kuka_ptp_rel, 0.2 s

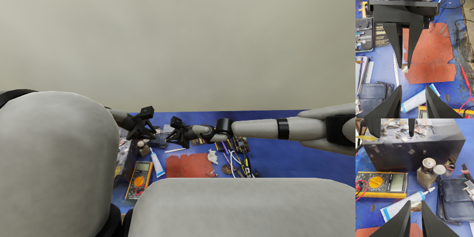R joints -49 40 -83 -108 36 2 -18, 375 107 196, 4 88 -48, 100 -4 1, 12. L joints -37 96 -56 -131 32 -5 -49, 357 164 258, 1 -71 -70, -100 0 -1, 27. Torso joints 705. Base. Camera 65 61 659, 69 1 -72, 0 -100 -1

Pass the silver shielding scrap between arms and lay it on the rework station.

R: PTP_REL {A1 1.49, A2 -3.23, A3 1.43, A4 2.41, A5 0.56, A6 1.46, A7 2.34}
R: GRIP(6.3)
L: PTP_REL {A1 -0.73, A2 2.71, A3 -0.60, A4 0.02, A5 1.38, A6 -1.66, A7 -0.18}
L: GRIP(27.8)
SET_base({forward 0.0, left 0.0, turn_left -0.02})
